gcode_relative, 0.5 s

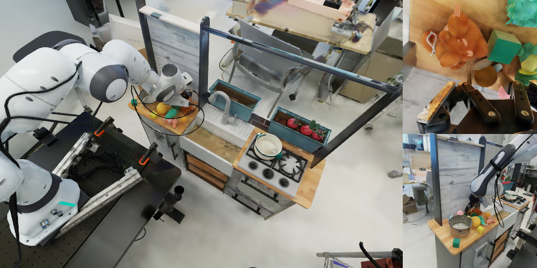R 742 33 16, 32 12 -94, -43 90 -3, 55. Camera 134 -515 926, 44 29 -85, 56 -83 0

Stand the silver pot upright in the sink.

G91 G1 X-21.7 Y9.7 Z68.6 A0.0 B0.8 C-0.6 S54.5
